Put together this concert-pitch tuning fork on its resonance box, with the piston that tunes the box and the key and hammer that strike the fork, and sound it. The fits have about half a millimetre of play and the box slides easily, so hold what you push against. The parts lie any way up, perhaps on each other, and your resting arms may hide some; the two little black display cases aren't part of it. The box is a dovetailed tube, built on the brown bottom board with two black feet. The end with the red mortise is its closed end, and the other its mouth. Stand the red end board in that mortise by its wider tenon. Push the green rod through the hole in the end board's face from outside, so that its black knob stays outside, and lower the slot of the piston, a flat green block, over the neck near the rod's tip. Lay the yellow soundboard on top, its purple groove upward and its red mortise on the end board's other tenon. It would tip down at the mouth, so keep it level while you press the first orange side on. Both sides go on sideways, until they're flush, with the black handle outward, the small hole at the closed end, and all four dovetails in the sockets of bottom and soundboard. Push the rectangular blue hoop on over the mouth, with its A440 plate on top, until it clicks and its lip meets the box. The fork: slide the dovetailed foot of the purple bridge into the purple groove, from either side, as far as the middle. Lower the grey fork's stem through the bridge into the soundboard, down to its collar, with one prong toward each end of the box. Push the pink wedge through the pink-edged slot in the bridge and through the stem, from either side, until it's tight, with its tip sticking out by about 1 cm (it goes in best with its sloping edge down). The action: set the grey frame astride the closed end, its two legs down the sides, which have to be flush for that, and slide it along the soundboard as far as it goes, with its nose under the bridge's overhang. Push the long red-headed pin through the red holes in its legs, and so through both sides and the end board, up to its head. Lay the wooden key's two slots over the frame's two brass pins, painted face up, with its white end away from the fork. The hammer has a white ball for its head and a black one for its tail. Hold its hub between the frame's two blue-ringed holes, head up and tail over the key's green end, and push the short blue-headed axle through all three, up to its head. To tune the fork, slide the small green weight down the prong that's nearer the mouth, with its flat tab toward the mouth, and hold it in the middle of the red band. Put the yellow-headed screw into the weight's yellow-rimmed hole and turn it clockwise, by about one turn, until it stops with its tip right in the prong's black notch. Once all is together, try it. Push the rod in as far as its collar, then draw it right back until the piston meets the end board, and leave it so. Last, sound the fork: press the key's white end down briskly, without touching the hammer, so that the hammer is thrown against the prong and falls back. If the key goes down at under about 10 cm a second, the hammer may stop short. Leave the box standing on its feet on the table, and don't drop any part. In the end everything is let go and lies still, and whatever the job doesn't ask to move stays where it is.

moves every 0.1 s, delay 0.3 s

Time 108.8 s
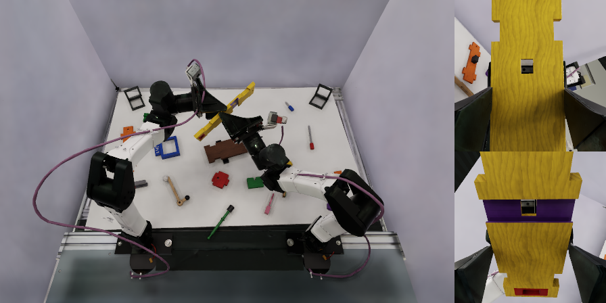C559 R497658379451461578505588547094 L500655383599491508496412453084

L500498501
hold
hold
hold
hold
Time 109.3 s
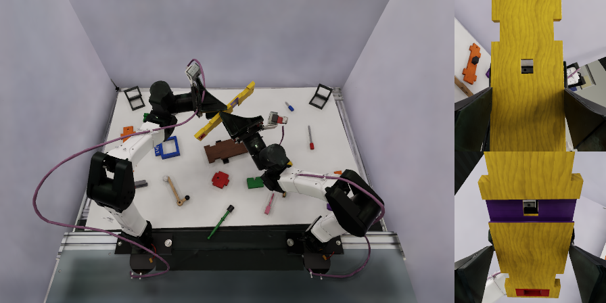C559 R497657379452460578504588547094 L500654384599491509496412453084

R499501500500500500460
R499501500500500500460
R499501499500500500460
R499501500500500500460
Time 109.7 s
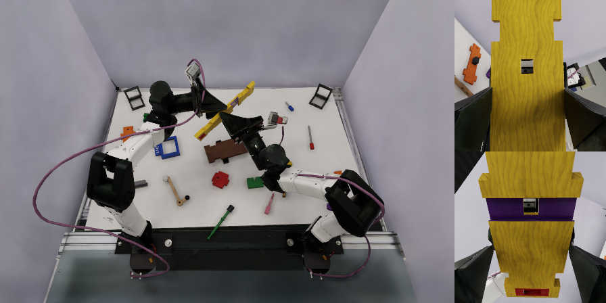C559 R497657379452461578505588547089 L500654384599491509496412453084

R499501500500500500460
hold
hold
hold
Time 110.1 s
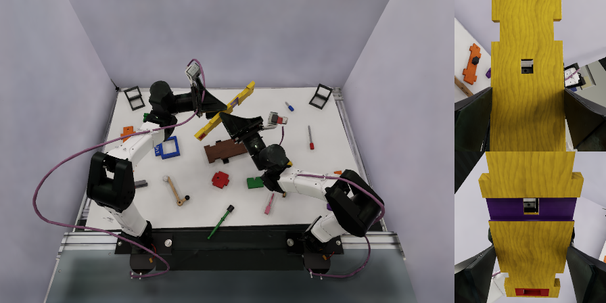C559 R497657379452461578505588547084 L500654384599491509496412453084

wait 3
L499499500501500500514
L500499500501500500510
L500499500501500500510
hold
R502496500
R502495500
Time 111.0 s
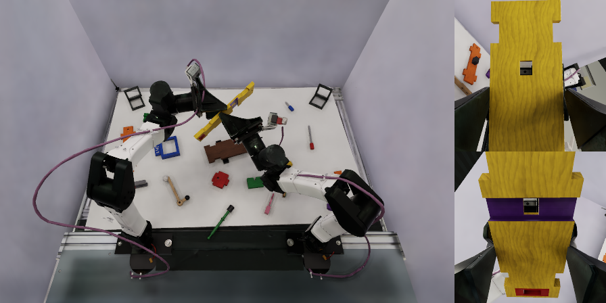C559 R497659379451462578506588547084 L500654384599491509496412453093

R502495500
R502495500 L490500498
R502495500 L482501497
R502495500 L476502496
R502495500 L481503494
R502496500 L485507491498503501500
R501496500 L489511490496504501500
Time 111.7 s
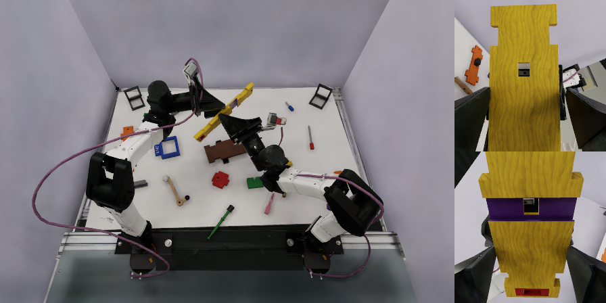C559 R497659379451462578506588547084 L497654385599490511497413451093

R501496499 L488513491494504501500
R501496499 L488513492494503501500
R501496499 L489512492495503501500
R501496499 L489511492495503501500
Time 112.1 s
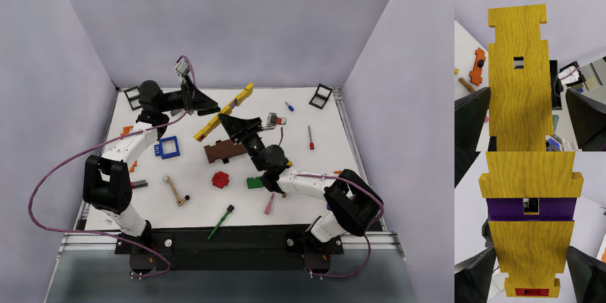C559 R497659379451462578506588547084 L493652385599489511497415448093

R501496499 L489511492495503501500
R501496499 L491511493495503501500
R501497499 L494511493495503501500
R500498499 L498511493495503501500
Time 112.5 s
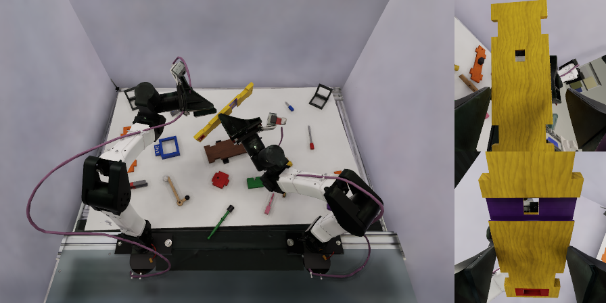C559 R497659379451462578506588547084 L489652384599490511497414449093

L499511493495503501500
L499511494494503501500
L499510495495502501500
L499506497497501501500
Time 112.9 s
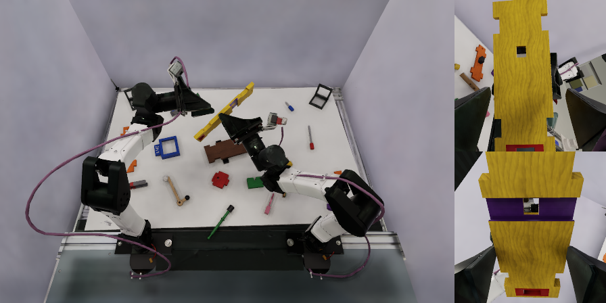C559 R497658378451461578505588547084 L488653384599490510496414448093

L499503499
hold
hold
hold
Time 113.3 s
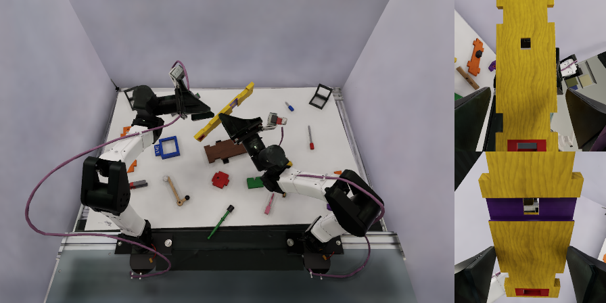C559 R497658378451461578505588547084 L488655382599491509496412452093

hold
hold
hold
hold
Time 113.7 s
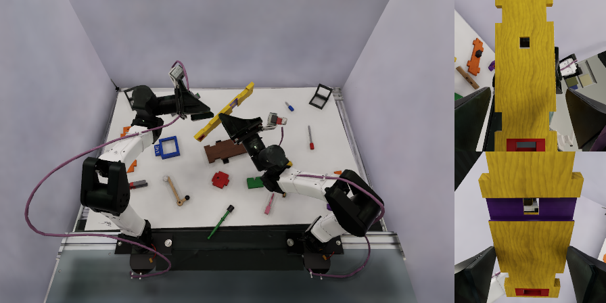C559 R497658378451461578505588547084 L487655382599491509496412452093

hold
hold
hold
L488496509501496499500
